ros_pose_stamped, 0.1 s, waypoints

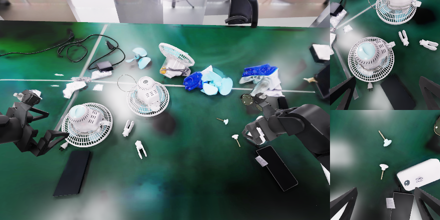R 428 -288 140, 26 14 -95, 46 -89 0, 91. L 395 365 239, 50 -30 -81, -61 -79 -9, 99. Base. Camera 215 28 633, 51 2 -86, 1 -100 -1
right_pose: {position: {x: 0.4282, y: -0.2880, z: 0.1399}, orientation: {x: -0.961, y: -0.232, z: -0.146, w: 0.037}}
right_gripper: {position: 0.0909}
left_pose: {position: {x: 0.3954, y: 0.3646, z: 0.2393}, orientation: {x: 0.897, y: -0.321, z: 0.299, w: 0.060}}
left_gripper: {position: 0.0993}
base: {forward: 0.0000, left: 0.0000, turn_left: 0.000}

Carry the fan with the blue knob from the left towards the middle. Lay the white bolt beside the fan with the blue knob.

right_pose: {position: {x: 0.4288, y: -0.2827, z: 0.1359}, orientation: {x: -0.963, y: -0.227, z: -0.140, w: 0.036}}
right_gripper: {position: 0.0878}
left_pose: {position: {x: 0.4094, y: 0.3664, z: 0.2347}, orientation: {x: 0.890, y: -0.353, z: 0.284, w: 0.058}}
base: {forward: -0.0003, left: 0.0004, turn_left: -0.001}
